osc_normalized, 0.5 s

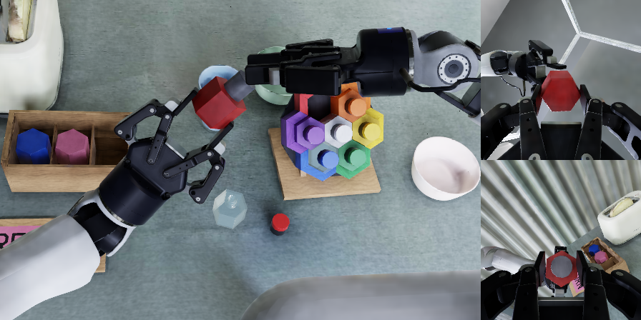R 415 45 344, 13 96 -23, 82 -24 -52, 40. L 397 95 289, 36 -64 68, 53 74 42, 54. Camera -24 178 845, 53 -17 -83, -11 -99 13

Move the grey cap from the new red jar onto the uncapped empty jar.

[-0.043, 0.070, -0.098, 0.046, -0.002, -0.040, 0.18, 0.000, 0.000, 0.000, 0.000, 0.000, 0.000, 0.72]
